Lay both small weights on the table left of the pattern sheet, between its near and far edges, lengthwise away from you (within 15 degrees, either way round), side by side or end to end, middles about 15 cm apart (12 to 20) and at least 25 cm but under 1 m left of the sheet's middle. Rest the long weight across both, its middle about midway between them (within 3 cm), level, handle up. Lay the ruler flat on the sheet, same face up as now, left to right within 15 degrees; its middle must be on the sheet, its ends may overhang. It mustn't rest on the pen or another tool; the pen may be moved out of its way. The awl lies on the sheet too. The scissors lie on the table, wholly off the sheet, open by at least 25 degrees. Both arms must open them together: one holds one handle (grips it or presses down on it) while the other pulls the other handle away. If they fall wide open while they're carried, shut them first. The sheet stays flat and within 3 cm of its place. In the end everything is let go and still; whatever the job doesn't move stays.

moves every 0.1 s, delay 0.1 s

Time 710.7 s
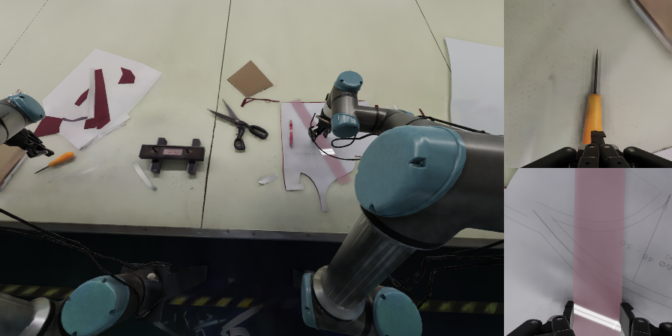C566 R573693373500600500407500463053 L299679345500600500441500581000

R500476501
R500481501
R500487501
R500492500
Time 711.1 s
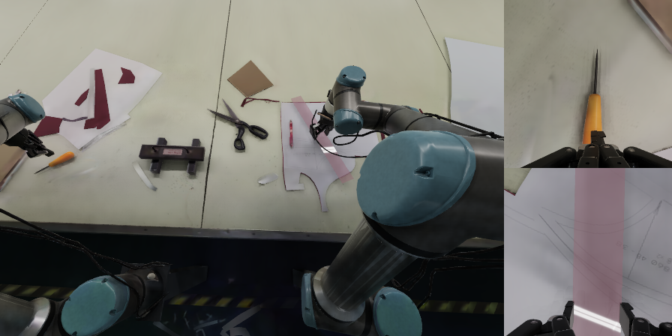C566 R573688373500600500407500463053 L299679345500600500441500581000

R500495500
R500497500
hold
hold
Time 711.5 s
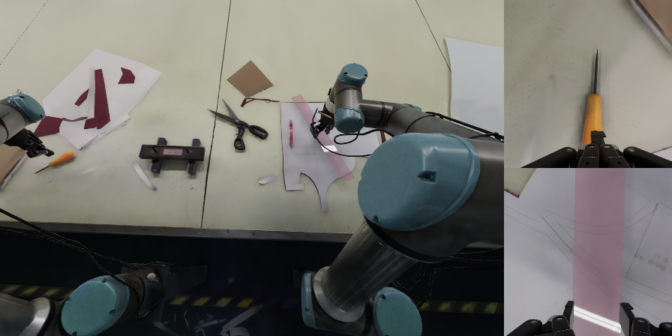C566 R573687373500600500407500463053 L299679345500600500441500581000

hold
R500501502
R501501506500496500490
R502500512500490500490
R504499519499484500490
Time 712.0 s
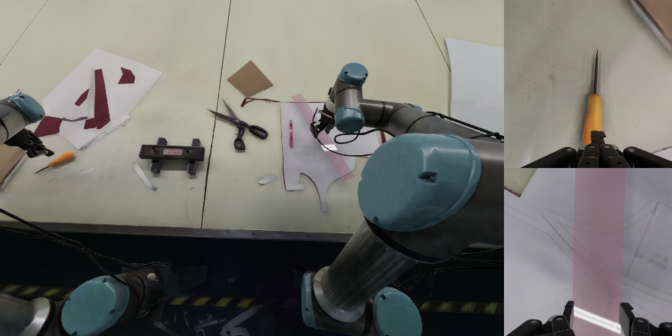C566 R573686373500600501408500462053 L299679345500600500441500581000

R505499525499477500490
R507498532499471500490
R509497538499466500490
R510496542500462500490
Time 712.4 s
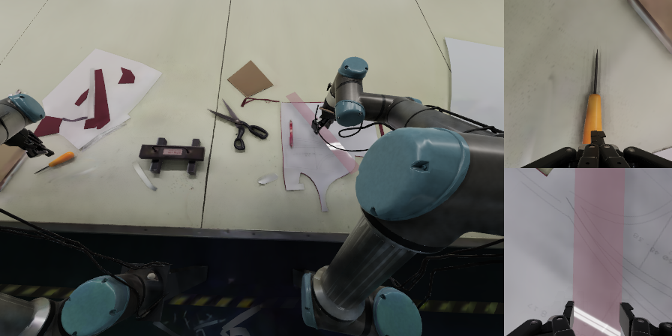C566 R574685380500600500417500444052 L299679345500600500441500581000

R511496545500458500490
R511496546500456500490
R511497546499455500490
R511497545499456500490
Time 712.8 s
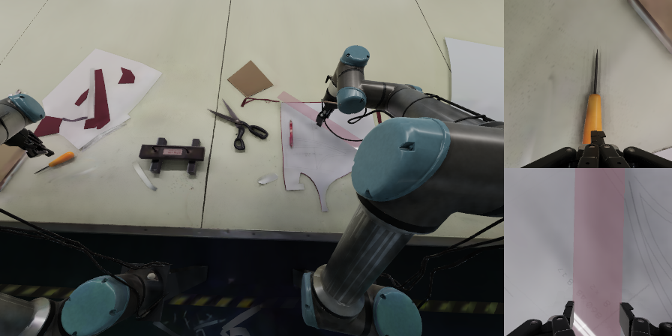C566 R577684391500600501442501418052 L299679345500600500441500581000

R511498543499457500490
R510499540499460500490
R509499536500463500490
R508500530500468500490
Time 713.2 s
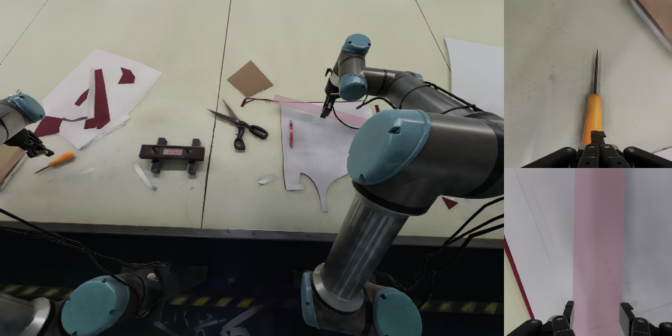C566 R579683402500600500474500403052 L299679345500600500441500581000

R507500524500474500490
R505501517499481500490
R503502511499488500490
R502503506499493500490
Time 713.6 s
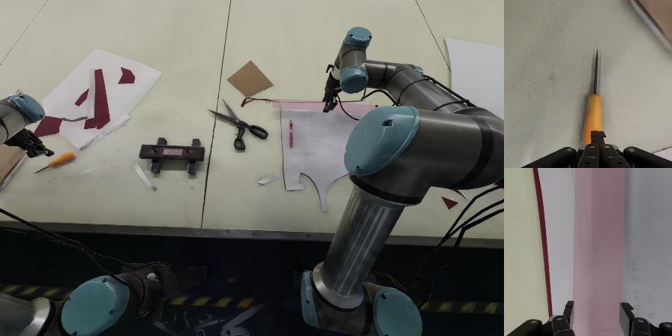C566 R581682407500600500494500400052 L299679345500600500441500581000

R501503503499496500490
R501503501
R501503500
R500503500
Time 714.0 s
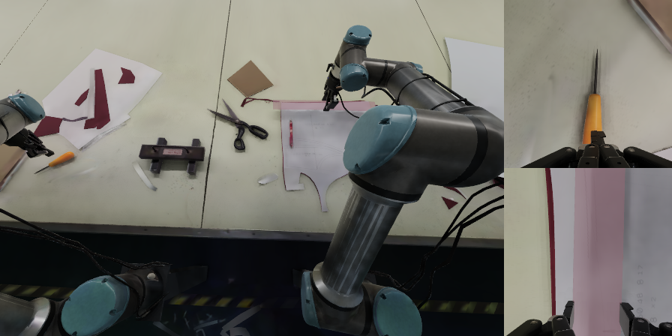C566 R581682408500600500498500400052 L299679345500600500441500581000

R500502500
hold
hold
hold
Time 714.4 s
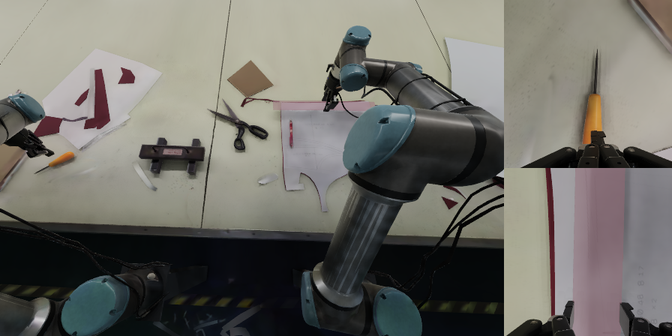C566 R581683408500600499498499400052 L299679345500600500441500581000

R500511500
R500533500
R500544500
R500540499
R500528499
R500516499
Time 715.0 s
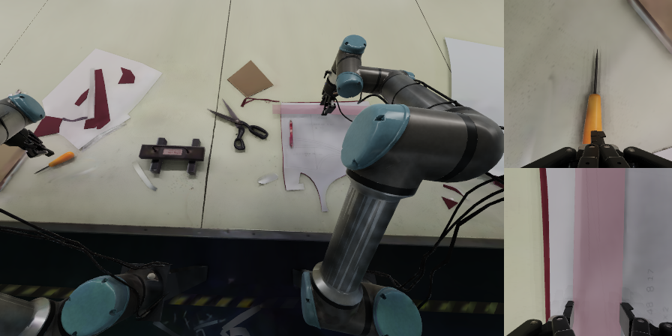C566 R581692408500600500498500400052 L299679345500600500441500581000

R500508499
R500504499
R500502499
hold
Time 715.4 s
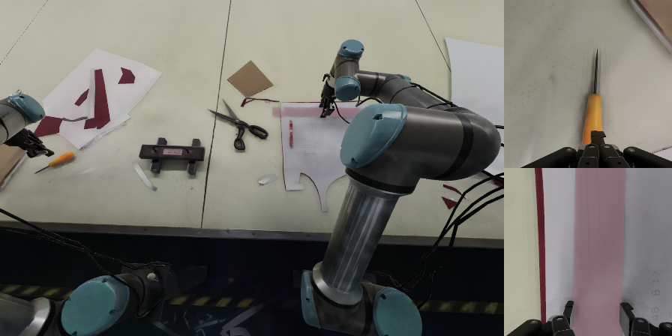C566 R581694408500600500498500400052 L299679345500600500441500581000

hold
R500500500500500500518
R500500500500500500518
R500499500500500500518
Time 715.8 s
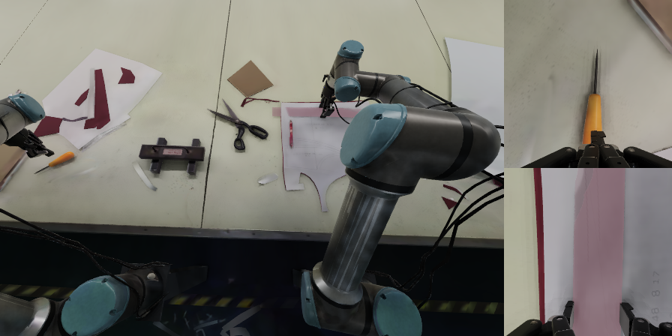C566 R581694408500600500498500400052 L299679345500600500441500581000

R500499500500500500518
R500493500500500500511
R500487500
R500481500
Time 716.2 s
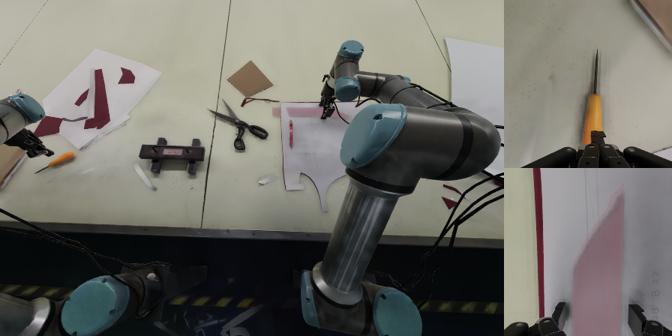C566 R581694408500600499498499400070 L299679345500600500441500581000

R500475501
R500475502
R500480502
R500486502
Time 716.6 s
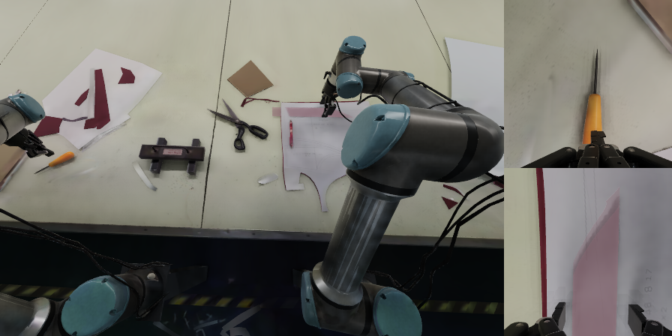C566 R581690408500600499498499400070 L299679345500600500441500581000

R500490501
R500493501
R500495501
R500498501
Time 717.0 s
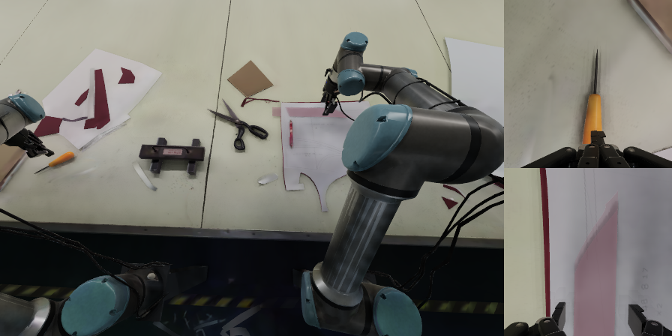C566 R581687408500600499498499400070 L299679345500600500441500581000

hold
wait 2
R502497499501501500500
R509484495502505501500
R519464488503510502500
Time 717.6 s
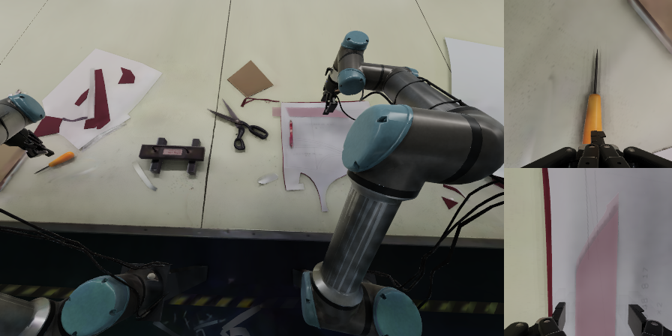C566 R581686408500600500498500400070 L299679345500600500441500581000

R532440479504517503500
R543416467506524504500
R552395453508531506500
R542414460506526505500
